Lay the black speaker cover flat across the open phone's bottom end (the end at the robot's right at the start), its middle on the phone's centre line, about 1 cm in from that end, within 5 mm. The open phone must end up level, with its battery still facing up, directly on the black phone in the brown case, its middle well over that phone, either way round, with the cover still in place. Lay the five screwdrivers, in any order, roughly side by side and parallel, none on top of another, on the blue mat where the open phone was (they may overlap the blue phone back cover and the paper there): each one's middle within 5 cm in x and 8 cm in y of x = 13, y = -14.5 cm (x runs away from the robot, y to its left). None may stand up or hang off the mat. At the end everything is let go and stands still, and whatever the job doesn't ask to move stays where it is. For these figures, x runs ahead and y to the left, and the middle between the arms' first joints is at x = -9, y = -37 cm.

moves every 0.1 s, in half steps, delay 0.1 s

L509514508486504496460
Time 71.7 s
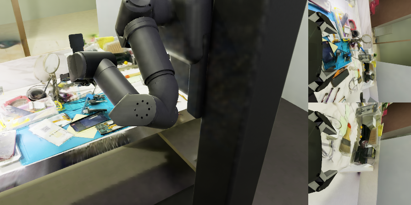C533 R520681630447559561575499566107e598647529 L432650516476558578596500529107e501621415

L518528513470508492460
L532540532455514490460
L541552542446514490460e290550573
L548558548446516490469e233500596
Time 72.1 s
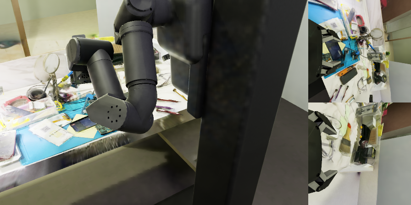C533 R520681630447559561575499566107e598647529 L436658519484576564597499526059e483626419

L535556527448510493481e269470573
L550574529430512490494e218416605
L562592533413508487500e208404659
L564616525393498485500e246428714
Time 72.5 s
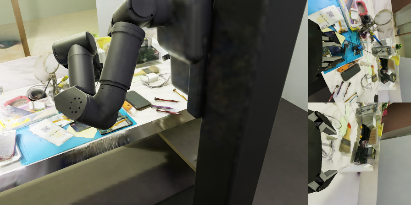C533 R520681630447559561575499566107e598647529 L445666530493584554598495520034e458628429

L550642506385482487500e312458722
L530660487379470493500e377482713
L509654475399462499500e431492661
L501636478425460506500e469502609
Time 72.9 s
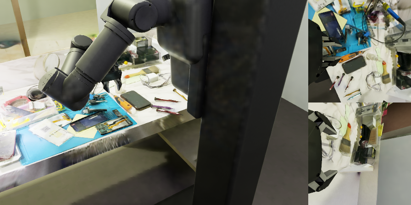C533 R520681630447559561575499566107e598647529 L458681539504597525595489528034e437627451

L501592487459464507500e491504552
L513544501490472501500
L509518505500480500500
L511512502498486499500
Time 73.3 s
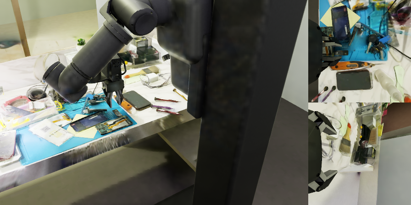C533 R520681630447559561575499566107e598647529 L459697538499600500586501551034e434627463

L503506502500494500500e489490503
Le485486503
hold
hold
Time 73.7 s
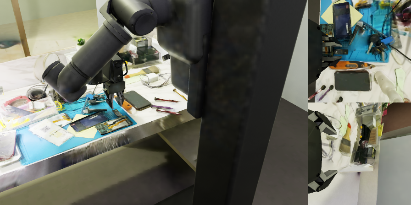C533 R520681630447559561575499566107e598647529 L459698538500600500583500555034e434627463

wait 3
L506520494
L510540490500504500500
L510546490
L505538496
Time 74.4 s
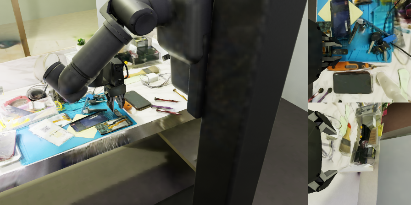C533 R520681630447559561575499566107e598647529 L460702537499600500584500554034e435627463

L501524498e492494509
L502516497e489490507
L496506500
hold
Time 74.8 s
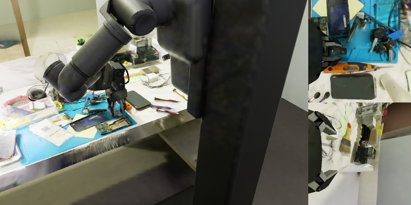C533 R520681630447559561575499566107e598647529 L461707537500600500585500553034e434627464

L497502498
L497502498
L497502498
L498502499
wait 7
L498500499500500500494
L498496499500500500494
L498498499500500500489
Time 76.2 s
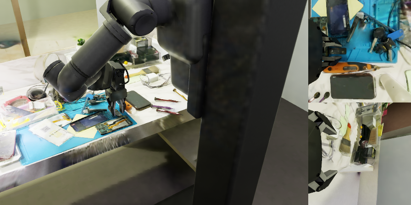C533 R520681630447559561575499566107e598647529 L461707537500600500585500553033e434627464

L500498500500500500489
L501482498500500500489
L503468495500500500489
L525464477500502500489
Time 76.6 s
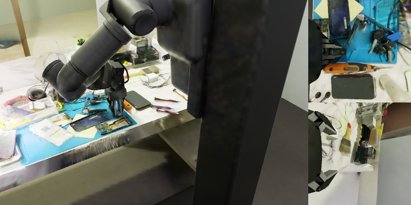C533 R520681630447559561575499566107e598647529 L461705537499600500585501553022e433626463

L545466459500502500494e488480468
L556482447499502497494e490482465
L554496446501504498494
L542506459501504498504
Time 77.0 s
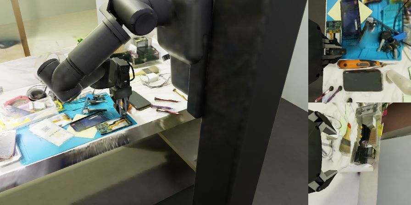C533 R520681630447559561575499566107e598647529 L468700529499600500585501553022e432623458

L530508471
L515508486500502500500
L511508493
L505504499e493494508
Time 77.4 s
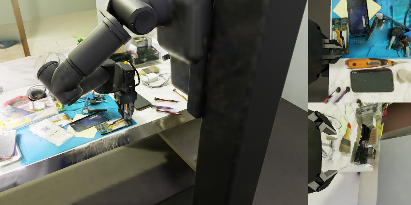C533 R520681630447559561575499566107e598647529 L472702524499600500585501552022e433623454

L504500500e493494508
L499498502
L503496502
L503496502
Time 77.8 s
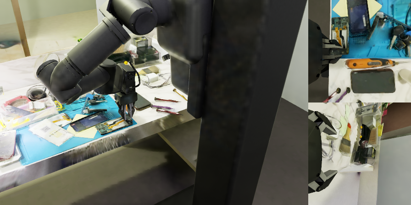C533 R520681630447559561575499566107e598647529 L473702524499600500586501552022e432623455

L503498502
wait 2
L501506503
L502516504
L502516501
L501512498
L501508498
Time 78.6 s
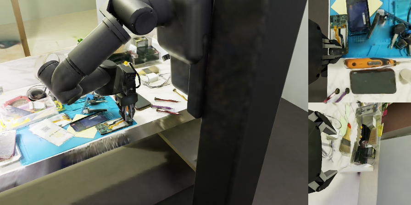C533 R520681630447559561575499566107e598647529 L473704524499600500586500552022e433624455

L501504498
hold
hold
L501500498498502499540
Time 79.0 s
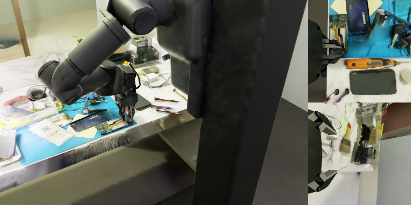C533 R520681630447559561575499566107e598647529 L473705524499600500586500552022e433624455

L501498498498502499540
L499488502500500500540
L498478499500498500533
L496478500500486500521
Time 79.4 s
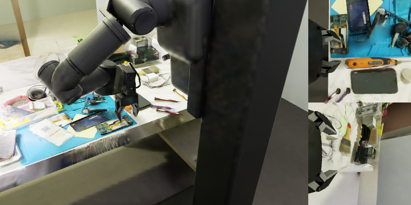C533 R520681630447559561575499566107e598647529 L473703524500600500586500551068e433623455

L494484499500474500510
L495488493500456500500e500490477
L493490492500442500500e505494471
L494494487498438499500
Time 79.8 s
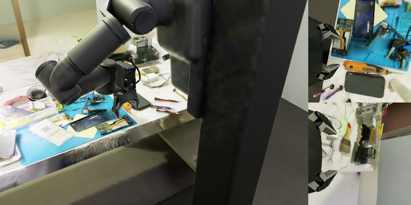C533 R520681630447559561575499566107e598647529 L471700524499600501570500571084e433622452

L494496487498438499500
L495498488498436499500
L497498489499436497500
L494500490501436498500
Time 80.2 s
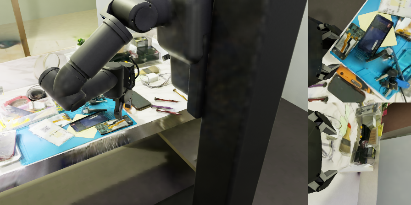C533 R520681630447559561575499566107e598647529 L469699523499600500535501594084e436624447

L494502490500436500500
L497502489499436497500
L498502492499436497500e535526499
L493504492500440500500e531524506
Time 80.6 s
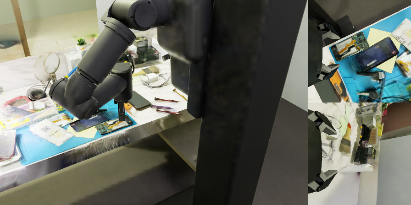C533 R520681630447559561575499566107e598647529 L467699521500600500482500598084e446630443

L494504494500446500500
L495504493499462497500
L494504494499476497500
L494502494500488500500
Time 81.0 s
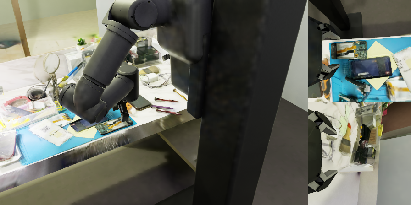C533 R520681630447559561575499566107e598647529 L466700519500600500451500587084e451634444

Le491498504
Le490496506
hold
hold
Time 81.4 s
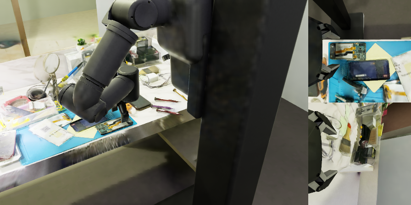C533 R520681630447559561575499566107e598647529 L465700519500600500448500585084e451634444

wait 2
L499518502
L497534501
L498538499
L501534498e492500509
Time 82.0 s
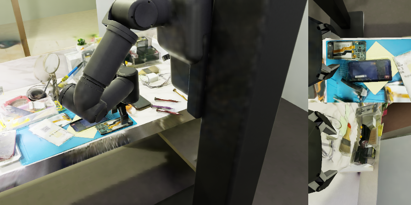C533 R520681630447559561575499566107e598647529 L465703519500600501448499585084e451634445

L502524497e487498511
L497514498
L498508499
hold
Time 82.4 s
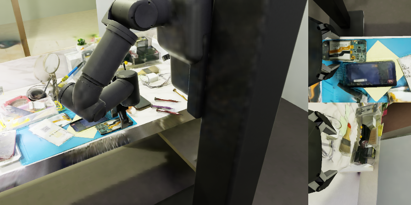C533 R520681630447559561575499566107e598647529 L465708519500600500448500585084e450634446

hold
hold
L502500501500502500494
L502500501500502500494
L500500500500500500489
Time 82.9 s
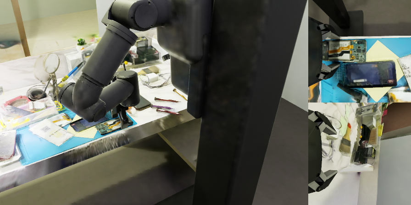C533 R520681630447559561575499566107e598647529 L465709519500600500448500585081e450634446

L500500500500500500489
L500500500500500500489
L500500500500500500489
L500500500500500500494
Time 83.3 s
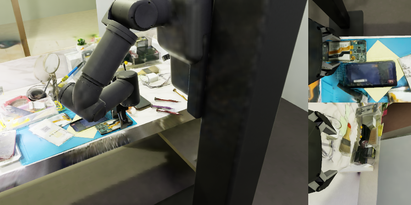C533 R520681630447559561575499566107e598647529 L465709519500600500448500585072e450634446

L500500500500500500494
L500484500500500500494
L500466500500500500504
L503448515500510500500
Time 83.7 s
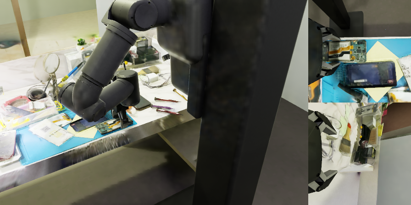C533 R520681630447559561575499566107e598647529 L465707519501600499448501585072e449634447

L510442527500518500500e460488533
L517454547503538502500e456486544
L522470559503556502500
L524484562502564501500
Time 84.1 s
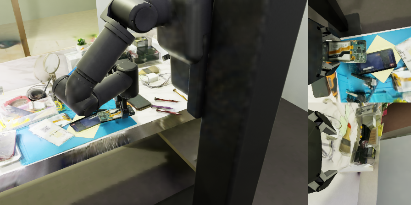C533 R520681630447559561575499566107e598647529 L468698523500600499461501592072e444632451

L521494563502566501500
L520498565502568501500e465484565
L524496567502568501500e467482573
L520494569501568503500
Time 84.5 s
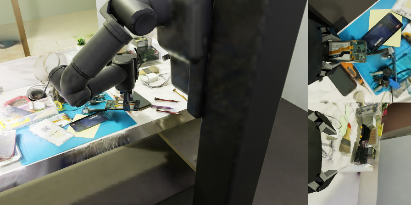C533 R520681630447559561575499566107e598647529 L475697537501600499515501599072e437630464

L523496569502568501500
L523500569503566502500
L522502566502566501500
L520518558502554501500e496480588
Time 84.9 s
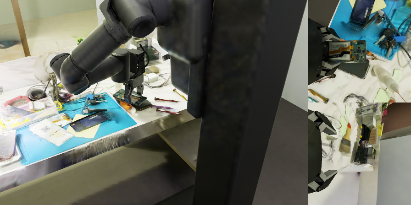C533 R520681630447559561575499566107e598647529 L480697550501600499561500579072e434627479

L515532555501542503500e503480580
L506538529500524504500
L503534515501508503500
L499526502
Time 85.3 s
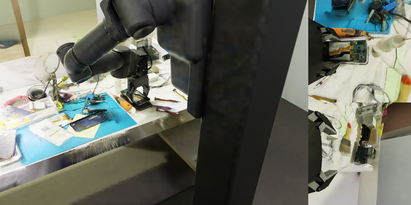C533 R520681630447559561575499566107e598647529 L483703558500600500579500562072e435625492

L502516501
L500508500e495492509
Le493490508
hold
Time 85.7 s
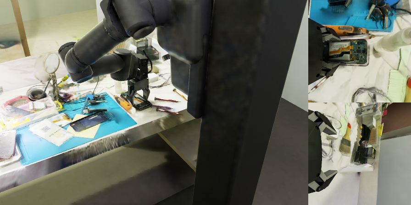C533 R520681630447559561575499566107e598647529 L484707558499600500579501561072e436625493

hold
hold
hold
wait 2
L500498500501500498514
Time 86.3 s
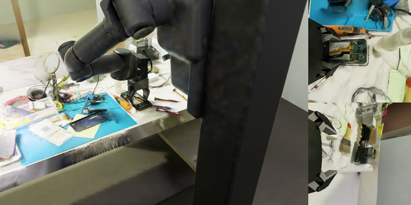C533 R520681630447559561575499566107e598647529 L483706558499600500579501561072e435625494

L500498500500500500512
L501476498500500500508
L506454497
L541444477500486500500e492496493
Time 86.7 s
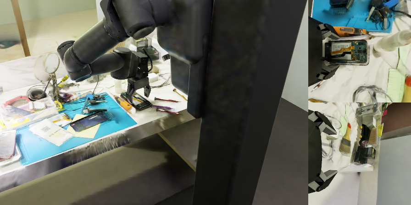C533 R520681630447559561575499566107e598647529 L484703558500600500579501561083e435625493

L572446459500474500500e509514489
L610470434499468497500
L624492424500460496500
L624506421499456495500
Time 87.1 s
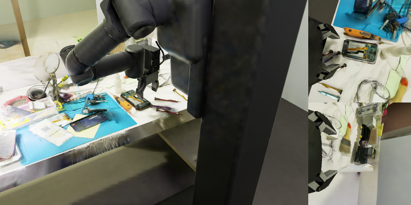C533 R520681630447559561575499566107e598647529 L498694550498600501563501578083e438628492

L606510432498458496500e549506579
L569516457500464500500e548508565
L545522470499470502500
L521522484499482502500
